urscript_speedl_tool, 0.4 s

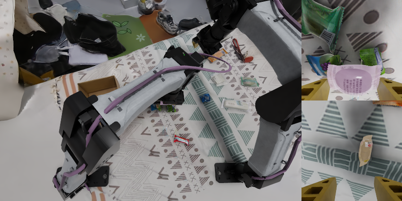R 218 453 367, -6 97 23, 54 23 -81, 42. L 66 494 143, -3 99 -10, 100 3 -1, 52. Camera 551, 1 96 29, 100 -1 0

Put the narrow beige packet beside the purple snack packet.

speedl(in_tool([0.000, 0.002, 0.000, -0.02, -0.01, 0.00]), a=5) # right
rq_move(143) # right
speedl(in_tool([-0.002, -0.003, -0.017, 0.00, 0.02, 0.00]), a=5) # left
rq_move(86) # left
